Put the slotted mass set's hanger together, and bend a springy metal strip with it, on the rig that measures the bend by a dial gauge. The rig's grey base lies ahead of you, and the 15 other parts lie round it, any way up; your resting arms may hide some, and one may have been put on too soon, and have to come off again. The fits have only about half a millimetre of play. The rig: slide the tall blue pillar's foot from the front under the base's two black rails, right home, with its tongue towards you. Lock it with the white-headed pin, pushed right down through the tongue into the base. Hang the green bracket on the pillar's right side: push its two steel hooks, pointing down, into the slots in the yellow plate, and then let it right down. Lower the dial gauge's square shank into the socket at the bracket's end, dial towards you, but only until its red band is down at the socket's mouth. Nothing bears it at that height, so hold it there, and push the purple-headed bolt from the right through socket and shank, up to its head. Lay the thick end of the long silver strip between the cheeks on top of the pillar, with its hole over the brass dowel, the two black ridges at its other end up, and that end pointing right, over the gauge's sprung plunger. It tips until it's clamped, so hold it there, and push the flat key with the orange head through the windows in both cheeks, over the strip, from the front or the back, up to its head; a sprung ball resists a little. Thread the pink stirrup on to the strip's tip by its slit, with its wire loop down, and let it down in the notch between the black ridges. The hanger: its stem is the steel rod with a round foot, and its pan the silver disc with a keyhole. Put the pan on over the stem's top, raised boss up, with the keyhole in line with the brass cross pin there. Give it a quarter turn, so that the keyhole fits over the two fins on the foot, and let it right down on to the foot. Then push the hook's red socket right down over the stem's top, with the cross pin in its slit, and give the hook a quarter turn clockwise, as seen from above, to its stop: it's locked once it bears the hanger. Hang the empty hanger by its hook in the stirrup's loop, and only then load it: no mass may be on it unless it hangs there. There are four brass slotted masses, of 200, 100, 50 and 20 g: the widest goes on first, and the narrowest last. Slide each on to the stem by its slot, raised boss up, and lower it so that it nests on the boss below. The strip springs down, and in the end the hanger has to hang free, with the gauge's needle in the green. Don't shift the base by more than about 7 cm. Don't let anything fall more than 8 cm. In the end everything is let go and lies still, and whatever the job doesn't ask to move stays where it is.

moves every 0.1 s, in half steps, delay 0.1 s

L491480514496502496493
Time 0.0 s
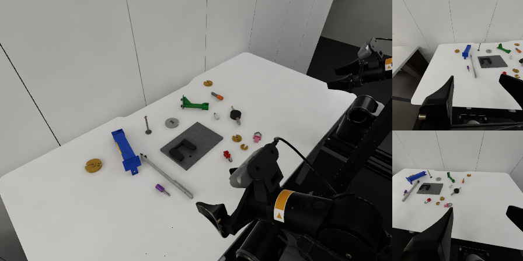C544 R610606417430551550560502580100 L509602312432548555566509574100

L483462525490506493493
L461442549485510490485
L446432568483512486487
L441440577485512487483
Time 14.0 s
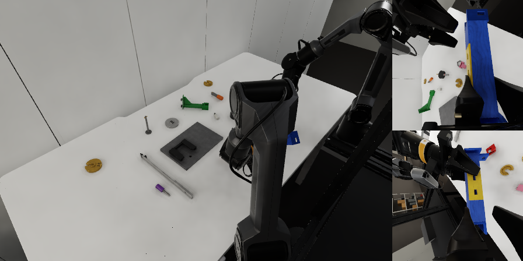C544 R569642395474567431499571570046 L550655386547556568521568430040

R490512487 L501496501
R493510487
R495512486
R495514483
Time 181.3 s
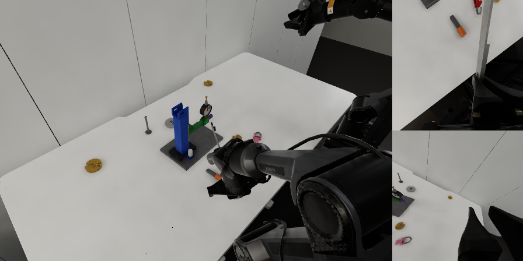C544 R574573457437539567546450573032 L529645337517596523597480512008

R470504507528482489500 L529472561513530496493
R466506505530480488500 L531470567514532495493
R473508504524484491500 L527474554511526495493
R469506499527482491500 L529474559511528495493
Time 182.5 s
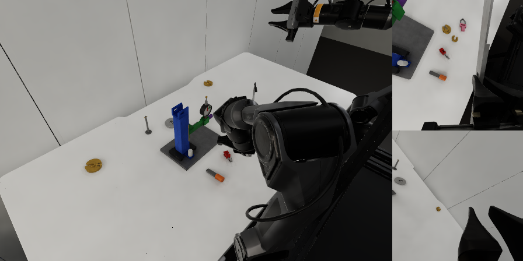C544 R560571455420519558519418554032 L539636365534589529591477465008

R455526460530466488500 L517484517504514496493
R457532453529464486500 L513488504503506497493
R460534450529464486500 L511488503
R461538446527462485500 L510488502
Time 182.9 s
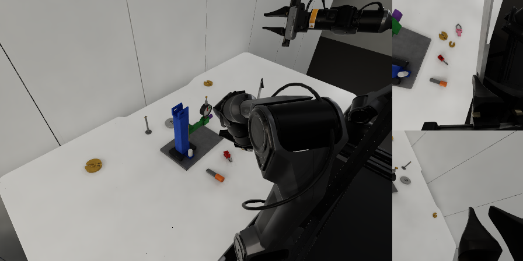C544 R553573448411514544506409541032 L540636367536589529589477461008

R464542443527462485500 L508490503
R467546437524460485500 L507490502
R472548433521460488500 L504490501
R477552430520458486500 L501492501
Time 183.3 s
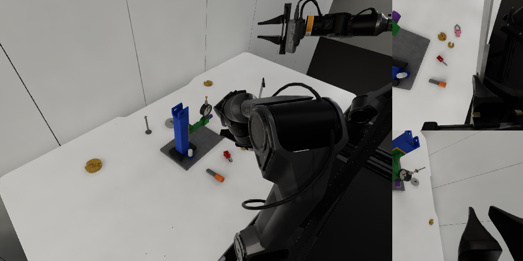C544 R547577438405514526493404526032 L541635367537588528588476460008

R480554427520458486500 L501494501
R487558426519458485500 L501496501
R492560425517458486500
R497562422516456485500
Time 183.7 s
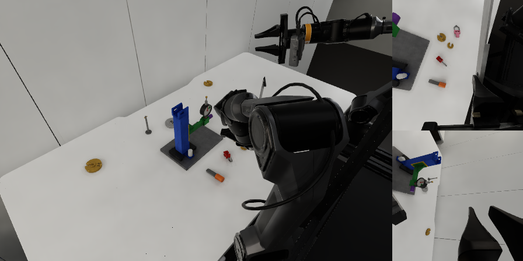C544 R545583427402518505483402511032 L542635367537588529588476459008

R501564421514456486500
R510566421513456485500
R516566421510456485500
R521566421510456485500
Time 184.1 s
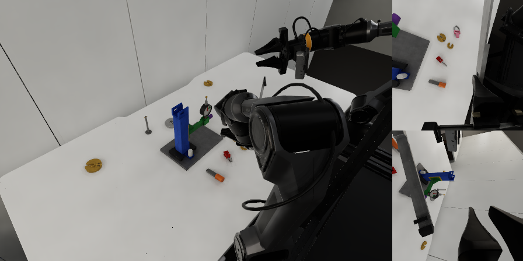C544 R545590414404525483476403498032 L542634367537588529588476459008

R526568420509454483500
R521552444504468487500
R525552448503470489500
R531558443504466487500
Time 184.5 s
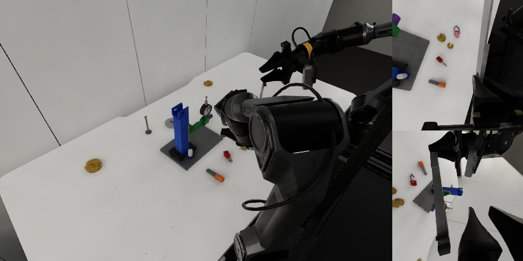C544 R548597404411531466472405488032 L542634367537588529588476459008

R526550452503472489500
R524560452502472487500
R522570451500472489500
R521572452502474490500
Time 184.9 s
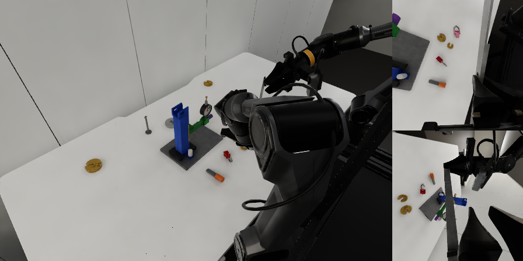C544 R552604396420536452470407480032 L542634367537588529588476459008

R513578459503478492500
R505576468503486492500
R502570473502490493500
R500560480500494494500
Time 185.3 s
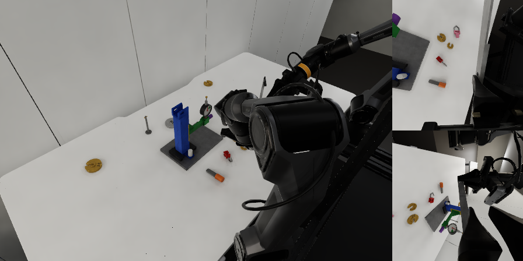C544 R553615390427540444470408474032 L542634367537588529588476459008

R495550486
R492542486
R492536489
R493532490500502494500
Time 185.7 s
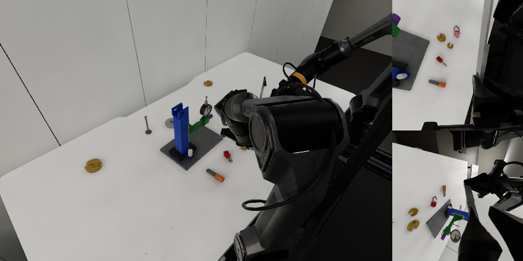C544 R551620387428540443471408473032 L542634367537588529588476459008

R496528493500502494500
R496526493500502494500
R493522493499504496500
R492522491499504496500
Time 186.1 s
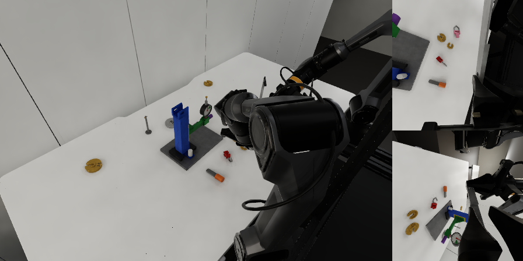C544 R550622385429541443470409472032 L542634367537588529588476459008

R494518494499504496500
R499516499499502496500
R501514501499502496500
R501514501
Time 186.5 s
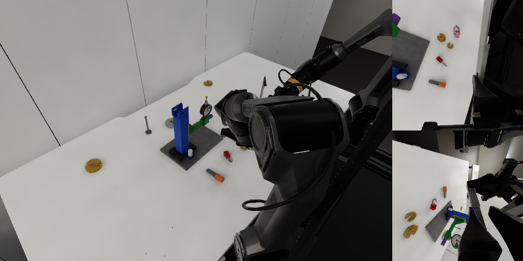C544 R549623384429541443470409472032 L542634367537588529588476459008

R501512501
R501510501
R503510500
R503508500
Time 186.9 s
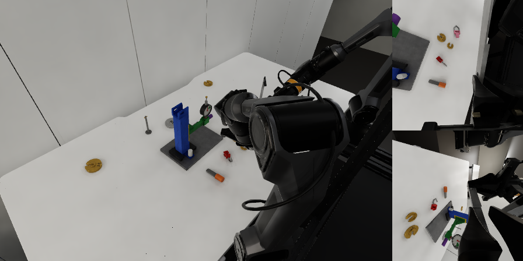C544 R549624385429541443470409472032 L542634367537588529588476459008

R503506500
R503506500
R503504500
hold
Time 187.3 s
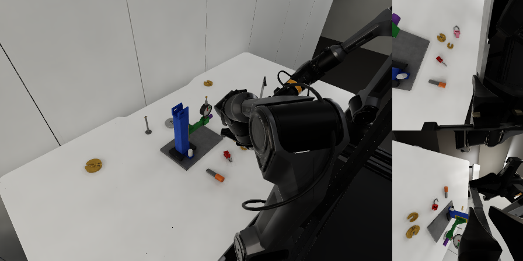C544 R549625385429542443469409473032 L542634367537588529588476459008

hold
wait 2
R493496498502498493500
R487492496504498487500
R478496488503498489500
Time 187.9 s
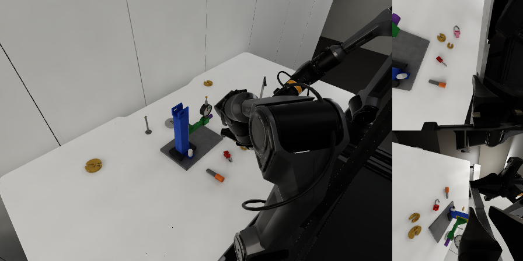C544 R549625384431544443465410472032 L542634367537588529588476459008

R475502485503498494500
R475506485
R479504490
R479498493
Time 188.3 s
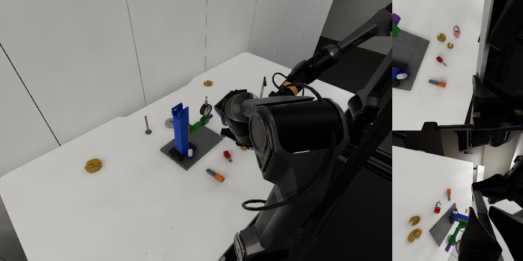C544 R546627382433548443462412471032 L542634367537588529588476459008

R477498494
R475498494
R477498497
R483496497
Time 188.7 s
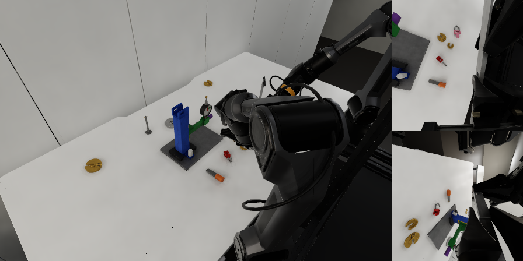C544 R544628380433548443462412471032 L542634368537588529588476460008

R484494498
R487494498
R489492500
R489492500501500504494
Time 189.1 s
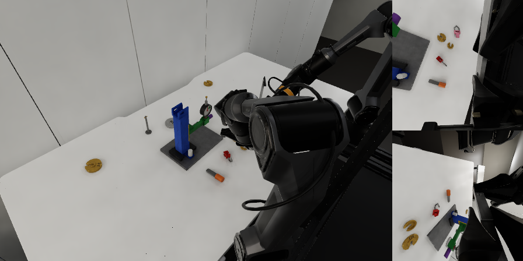C544 R543629380433548443462412471032 L542634368537588529588476460008

R490492501501500504494
R490492501501500504492
R493494501501500501495
R496496501501500501493
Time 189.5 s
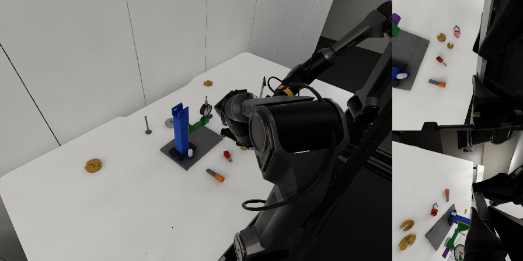C544 R542628380432547443464412471023 L542634368537588529588476459008

R497500500500500500495
R501500499500500500493
R501500499499500499494
R501500499500500500481
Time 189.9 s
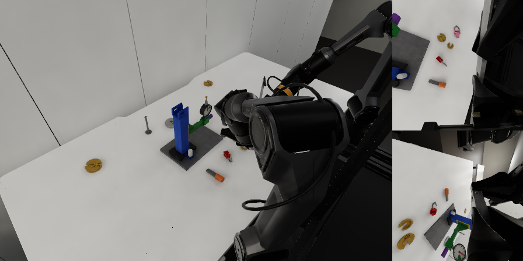C544 R542628380432547443464412470020 L542634368537588529588476459008

R501500499500500500481
R501500499500500500481
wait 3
L500500500500500500504
hold
L500500500500500500508
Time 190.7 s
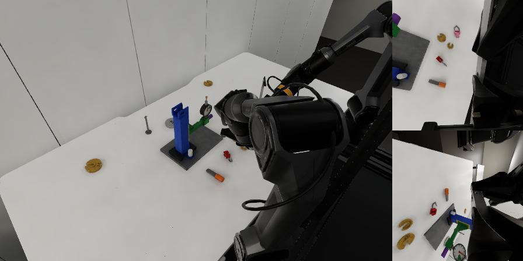C544 R542628380432547443464412471020 L542634368537588529588476459008

hold
L499498499500500500514
hold
L497500500500500500496
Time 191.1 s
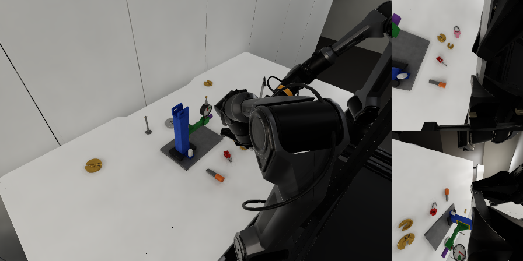C544 R542628379432547444464412470020 L542634368537588529588477459021

L499502499497500500489
L497502497
L497502497
L496502496497498500507
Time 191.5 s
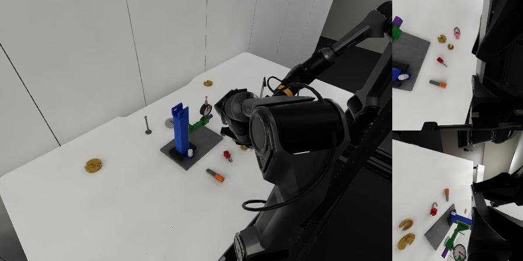C544 R542628379432547444463412470020 L542634368537588530588477459010

L497502497497498500507
L493492493
L489482491
L486472488
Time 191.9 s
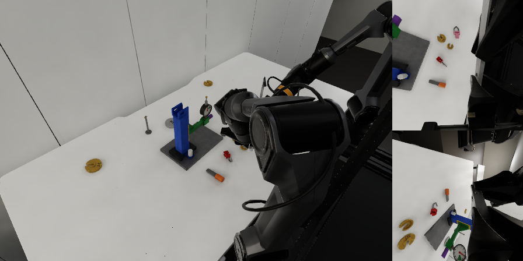C544 R542628379432547444463412470020 L541633367537588529588476459017

L483468488
L485468487
L483470486
L487480490
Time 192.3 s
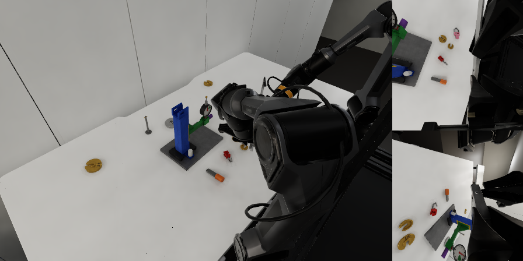C544 R542628379432547443464412470020 L539627366537588529588476459017

L492490494
L494496497
L496498499
L496498499
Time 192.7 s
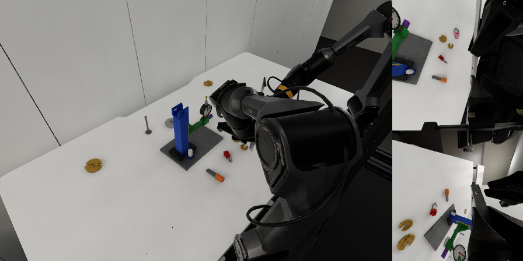C544 R542628379432547443464412470020 L539626365537588529588476459017

hold
hold
hold
hold
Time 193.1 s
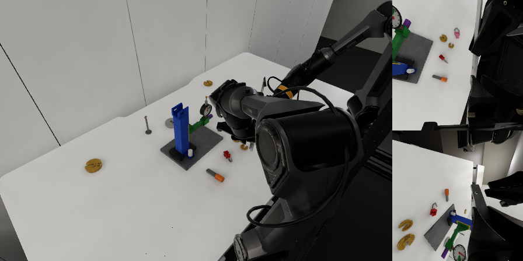C544 R542628379432547443464412470020 L538626365537588529588476460017

hold
R484510521499514496490
R469518543496526493490
R452510563497534494490
R441500571500536500490
R438488568503534503490
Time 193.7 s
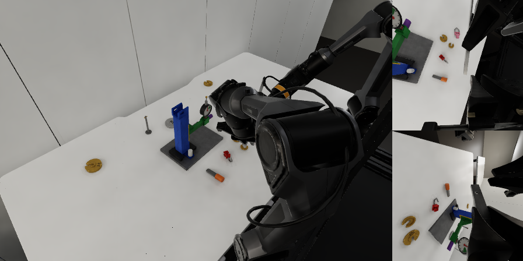C544 R537629387425547453458412478020 L538626365537588529588476460017

R438480568503534506490
R439476570503534506490
R442474570503532506490
R445474573501532504490
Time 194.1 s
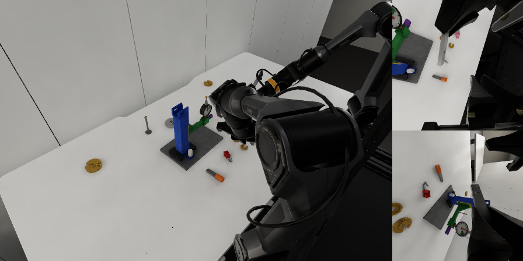C544 R528625397416544468458410486020 L538626365537588529588476460017

R448472575500534506490
R451474573499532504490
R453470573499532504490 L510510513503494497509
R453468576497534503490 L519516526506486494509
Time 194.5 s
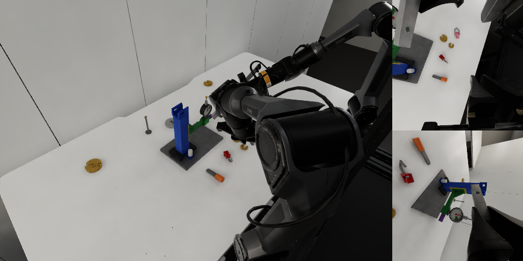C544 R520620408410541483459409494020 L538626365537588529588476460021

R458468571497532503490 L525522532507482493500
R460462571496532504490 L528530534507476490510
R462458573494530506490 L528538534504472490510
R463456571494530506490 L528540534504472490500
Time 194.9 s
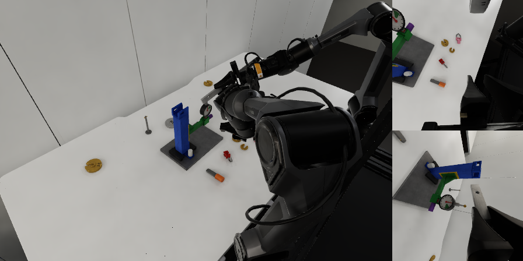C544 R514614420408538498462408504020 L542629370537585537591474469035

R465452570491530505490 L522542532503470492500
R466448569489530505490 L518542527502468493500
R469448566489528505490 L515542524500468494500
R470454567483530503490 L511548520500464494500
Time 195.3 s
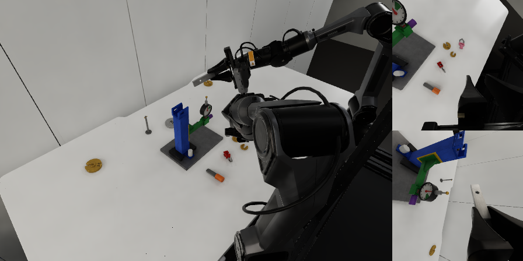C544 R509606431407535512467407515020 L546633375534583545594471483035

R469458569476532498490 L507554519499460496500
R472486557469530491490 L498560513499456499500
R474508545465526487490 L493562507496454501500
R477534525461520482490 L483562497494452506500
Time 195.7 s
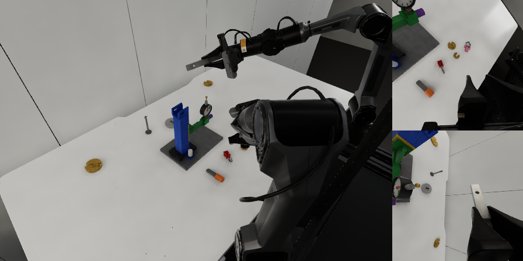C544 R504602440411540522469411534020 L547641378524582552595469504035

R479544512458516479490 L479562490494452508500
R477546497455510479490 L471560481494454511500
R478544485457504481490 L465558475494456514500
R476538473455500482490 L458556468494456517500
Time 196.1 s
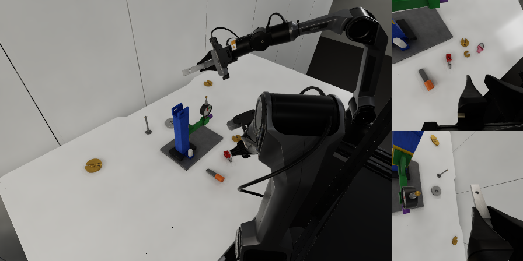C544 R501611441418555518463427557020 L543649377508584554592473528035

R477534464456496484490 L453554462494456520500
R477526456455492485490 L447548454492458524500
R476520449455490488490 L442544448491460525500
R476512443455486491490 L439538442492462527500
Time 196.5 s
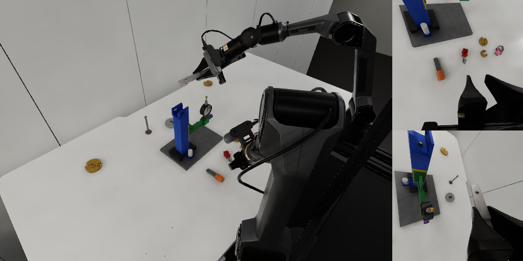C544 R498617435423564501457447573020 L536656371487585552585483550035

R476504437456484492490 L435534438492462530500
R476496434456480495490 L435532441494466531500
R477490430456478498490 L435532446495470532500
R480482430456476501490 L450534465497480523500
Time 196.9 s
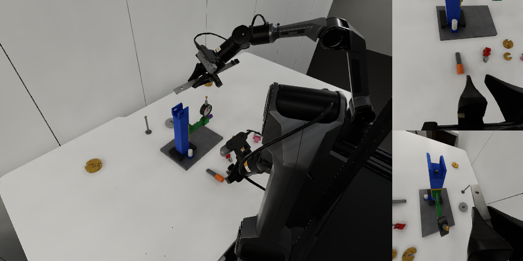C544 R494618425426564479449468580020 L527660364466582545575496566035

R482474429458474502490 L466534482497490514500
R487468429459472503490 L482524493497498508500
R493464429460470505490 L487514493498500507500
R504470432466466502490 L487508493498500507500
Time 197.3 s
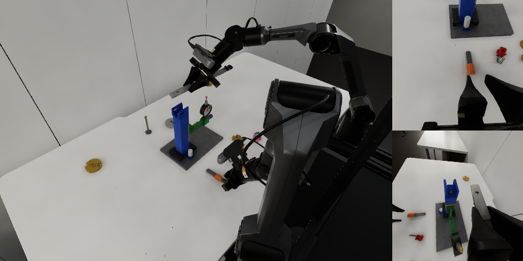C544 R491615415429555456440486579020 L525664362461582543573498568035

R512478438472466499490 L487506493498500507500
R518486447479470498490 L487506490497500508500
R518498461486476497490 L487504490497500508500
R515506472492482497490 L489504491497500506500
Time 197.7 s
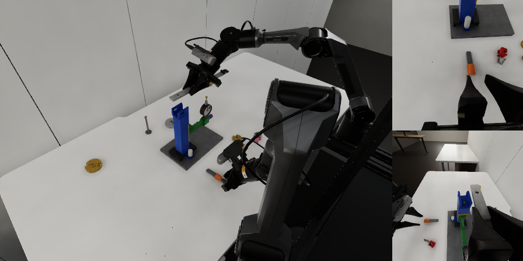C544 R492613407437549440430497571020 L524665362460581543573500569035

R513508479494486497490 L493502493
R513508482496488499490 L497502497
R512506483497488500490
R509510486497490500490
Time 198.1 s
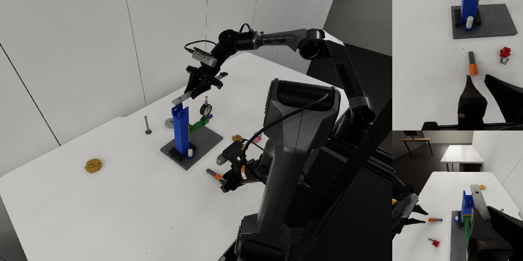C544 R493615405439548437427498569020 L523665361459581542573501569035

R507516490499494499490
R506518492497494497490
R504514493
R504506493
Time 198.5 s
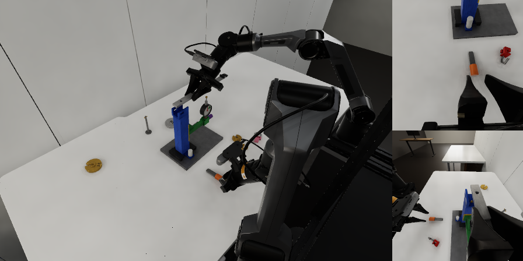C544 R493617405441548436426499568020 L523665361459581542573501568035

R504502493
R504498493
R504498493
R504498493
R504500493
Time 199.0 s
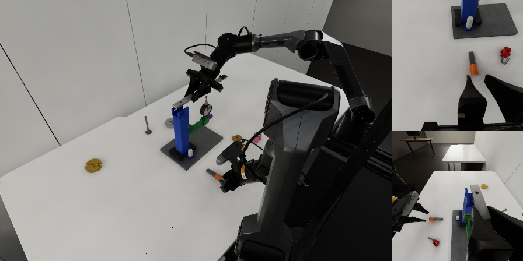C544 R493617405441548435426500567020 L523665361459581542573501569035

R504500496
hold
hold
hold
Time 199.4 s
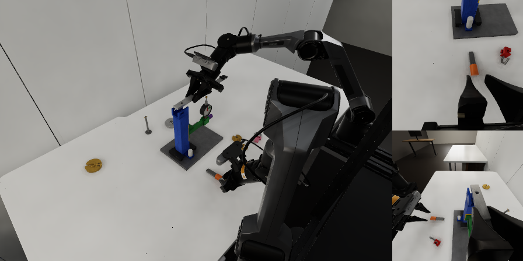C544 R494618404442548434425500566020 L523665361459581542573501569035

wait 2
L496512507501498501500
L491524511
L490526515504496501500
L493522518506496500500
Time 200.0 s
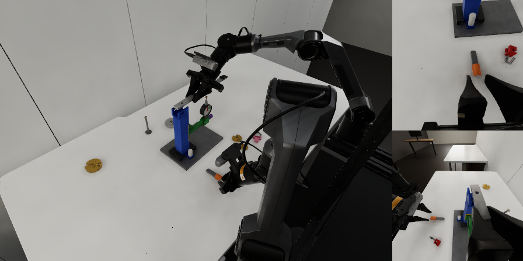C544 R494617404442548434425500566020 L521668362457581541572503569035

L493516518506498500500
L494512517
L494512517
L496508513
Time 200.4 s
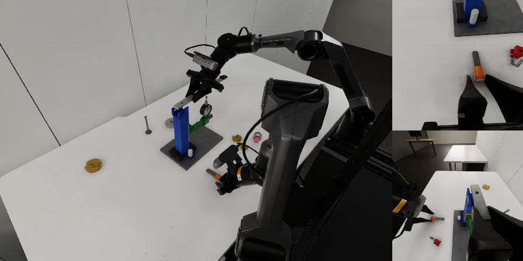C544 R494617404442548434425500566020 L520671363457580542572502570035

L497506511
L498504510
L498502510503500500494
L500500508503500500494
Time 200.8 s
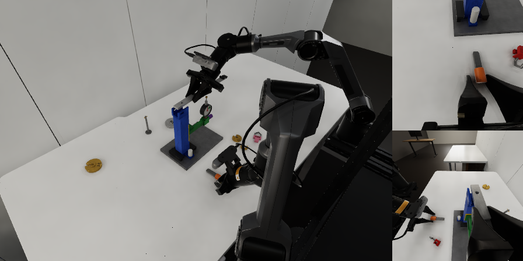C544 R494617404442548434425500566020 L520673364457580542572502570032

L500500506503500500492
L500500506501498499495
L501500504501498499494
hold
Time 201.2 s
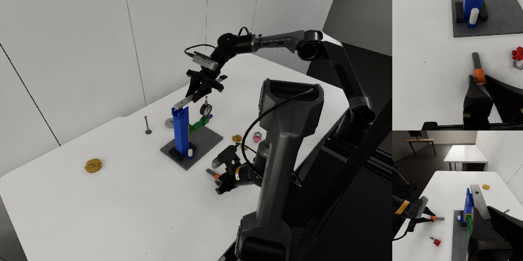C544 R494617404442548434425500566020 L519672365457580543572502570023

L501500501500500500494
L501500501500500500495
L500500500500500500493
L501500499500500500494
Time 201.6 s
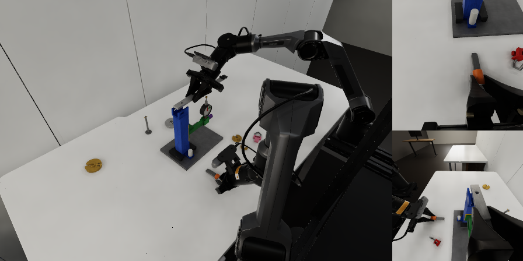C544 R494617404442548434425500566020 L520673365457580543572502570019

L500500500500500500482
L500500500500500500482
L500500500500500500482
hold
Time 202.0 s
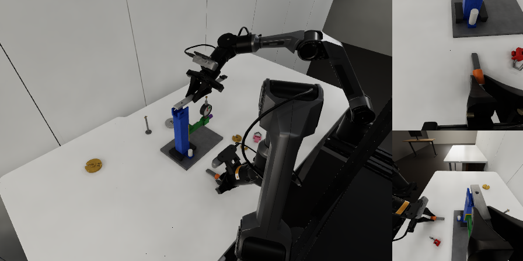C544 R494617404442548434425500566020 L520673365457580543572502570019

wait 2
L500478500
L501454499
L521442519506506489490
L540442536515512478490
L561454549516516468490
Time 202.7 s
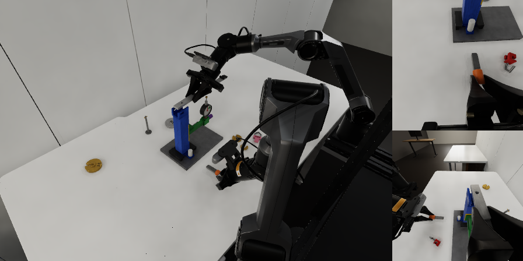C544 R494617404442548434425500566020 L522665367461580545572497569019

L571462554518520464490
L553474538513514473490
L556472532510516473490
L563466534509518469490
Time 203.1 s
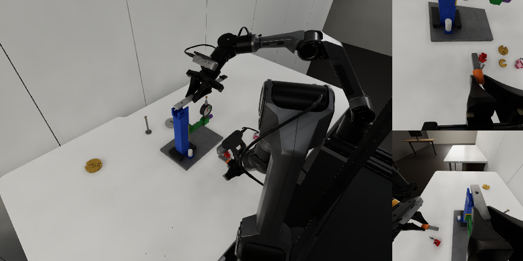C544 R494617404442548434425500566020 L531662373478582553576480562019

L570458530506522466490
L570454524503524466490
L555456508498522474490
L541458499492520483490
